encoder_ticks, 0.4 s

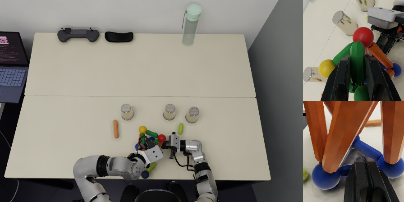R joints -33 -19 19 37 17 -16 72, 286 -19 33, 13 98 -16, 99 -13 2, 0. L joints -66 50 -44 -44 -99 72 54, 259 -4 152, 67 -48 -56, -74 -45 -51, 17. Camera 39 2 1020, 42 -1 -91, -4 -100 -1
1669,1829,2266,2464,2244,1864,2865,0,1299,2620,1542,1544,917,2868,2666,17

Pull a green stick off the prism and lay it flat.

1675,1828,2267,2469,2246,1870,2866,0,1295,2625,1546,1544,902,2860,2678,0
